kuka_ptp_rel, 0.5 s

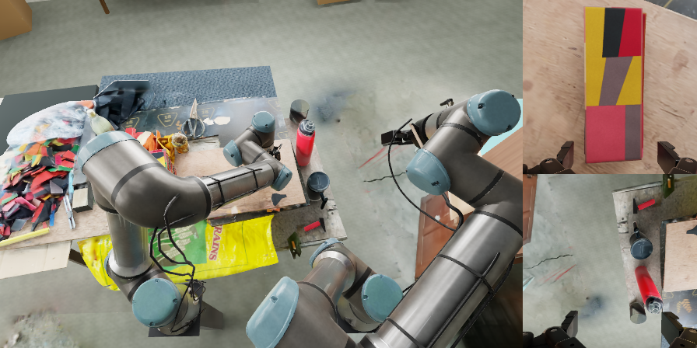R joints 44 -127 111 -94 -71 -41, 371 -366 424, 46 0 -89, 1 100 1, 88. L joints 46 -68 107 -128 -90 108, 498 10 62, -1 1 -100, 47 -88 -1, 87. Camera -83 24 1046, 50 -1 -86, -2 -100 0

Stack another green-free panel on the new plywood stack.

R: GRIP(87.6)
L: PTP_REL {A1 -0.02, A2 0.05, A3 0.00, A4 -0.05, A5 0.00, A6 -0.02}
L: GRIP(87.5)
